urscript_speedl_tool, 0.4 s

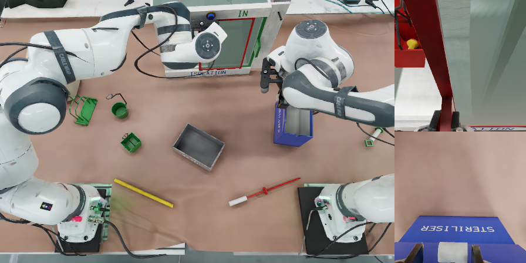R 305 800 409, 12 99 -3, 17 1 99, 50. L 2 804 635, -6 80 59, 100 2 8, 10. Camera 1037, -1 94 33, 100 1 0

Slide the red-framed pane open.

speedl(in_tool([0.000, 0.002, 0.000, 0.00, 0.00, -0.01]), a=5) # right
rq_move(102) # right
speedl(in_tool([0.000, 0.004, 0.000, -0.01, 0.00, 0.00]), a=5) # left
rq_move(255) # left
